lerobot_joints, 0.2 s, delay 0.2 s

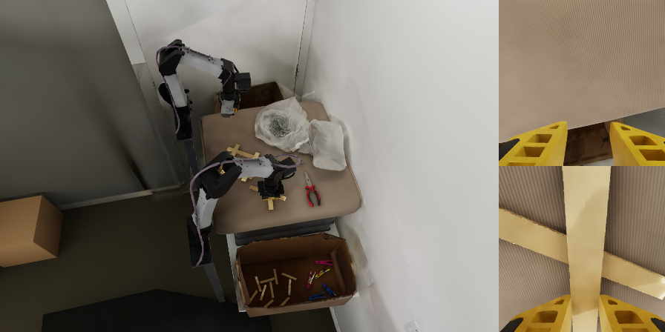R joints 20 109 71 -51 1 -63, 321 -195 24, 2 0 -100, 99 -13 2, 17. L joints -6 85 56 -61 1 100, 238 288 71, -2 0 -100, -96 27 2, 31. Camera 107 -809 1262, 11 53 -84, 98 -21 0
{"right_j1.pos": 19.8, "right_j2.pos": 109.3, "right_j3.pos": 71.3, "right_j4.pos": -51.4, "right_j5.pos": 0.8, "right_j6.pos": -62.9, "right_grip.pos": 19, "left_j1.pos": -5.6, "left_j2.pos": 85.5, "left_j3.pos": 55.7, "left_j4.pos": -61.4, "left_j5.pos": 0.6, "left_j6.pos": 100.3, "left_grip.pos": 34}

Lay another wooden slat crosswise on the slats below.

{"right_j1.pos": 21.8, "right_j2.pos": 105.8, "right_j3.pos": 74.3, "right_j4.pos": -56.3, "right_j5.pos": 0.6, "right_j6.pos": -53.8, "right_grip.pos": 14, "left_j1.pos": -5.6, "left_j2.pos": 85.5, "left_j3.pos": 55.7, "left_j4.pos": -61.4, "left_j5.pos": 0.6, "left_j6.pos": 100.3, "left_grip.pos": 34}
